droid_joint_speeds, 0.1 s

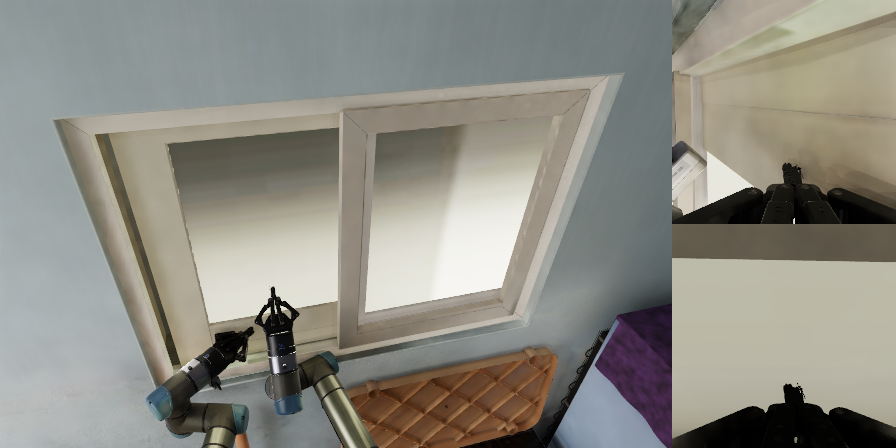R joints 105 -39 30 -215 -102 -10, 786 -22 874, 73 0 68, 0 100 0, 1. L joints 73 -58 62 -184 -126 0, 788 60 727, 61 -79 0, 79 61 0, 0. Camera -128 26 1750, 79 -20 -58, -24 -97 0

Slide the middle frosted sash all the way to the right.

[0.04, 0.05, -0.07, 0.02, -0.03, -0.03, 1.00, 0.05, 0.00, 0.01, 0.00, -0.05, 0.00, 1.00]
